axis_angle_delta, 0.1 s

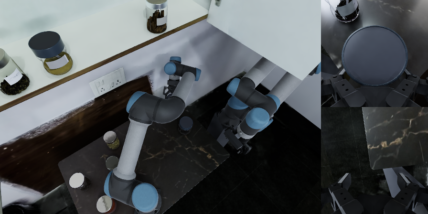R -134 -109 238, 1 1 -100, 97 -25 0, 85. L 361 -180 59, -39 43 -81, 74 67 0, 85. Camera -127 409 1151, 39 -37 -84, -69 -72 0

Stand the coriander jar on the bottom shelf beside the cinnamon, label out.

right position: 0.0 0.0 0.0; rotation: -0.88 0.43 0.22 0.1
left position: 0.0 0.0 0.0; rotation: 0.35 0.43 0.83 0.1; gripper: 8.1
